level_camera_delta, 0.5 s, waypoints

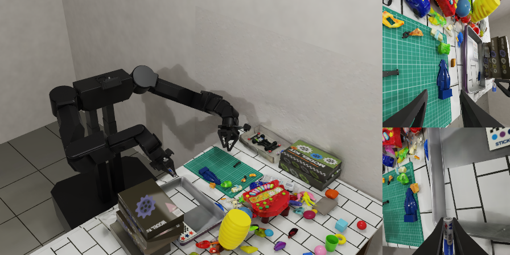R -74 1104 1276, 55 82 -15, -76 42 -50, 12. L 162 1114 1471, -14 54 -83, -52 -75 -41, 43. Base. Camera 1225, 0 56 83, 100 0 0

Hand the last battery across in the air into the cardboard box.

R521485523518489464495 L429499475470506527501
